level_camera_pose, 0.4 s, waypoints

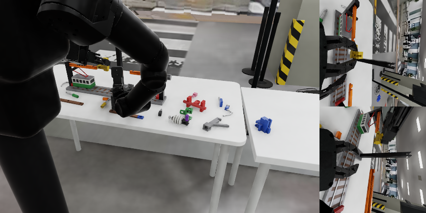R -183 497 1070, -5 18 98, 100 1 5, 37. L -279 387 1097, 26 50 83, 96 0 -29, 28. Camera 559, 0 50 86, 100 -1 0
R454624517495518598600501505037 L430597524526550583596500471028

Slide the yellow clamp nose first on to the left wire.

R454624518495518598600501505038 L428597524525550583596500471000
